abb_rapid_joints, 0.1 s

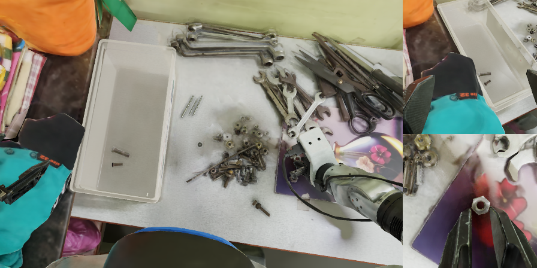R joints -68 -81 102 -13 87 15 -3, 255 -203 25, 38 25 -89, 53 -84 -1, 15. L joints 49 64 104 -34 -71 77 -55, 158 279 263, 74 -33 -59, -37 -93 5, 82. Camera 98 -2 722, 26 4 -96, 14 -99 0
T_ROB_R: MoveAbsJ [-67.8,-81.0,102.5,-12.6,87.1,15.0,-2.9], vmax, fine, tool0;
T_ROB_R: g_MoveTo 15.0;
T_ROB_L: MoveAbsJ [49.0,63.8,104.3,-34.3,-70.5,77.4,-55.0], vmax, fine, tool0;
T_ROB_L: g_MoveTo 82.2;

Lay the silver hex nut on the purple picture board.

T_ROB_R: MoveAbsJ [-66.6,-79.9,102.8,-11.7,86.6,13.6,-3.8], vmax, fine, tool0;
T_ROB_R: g_MoveTo 0.0;
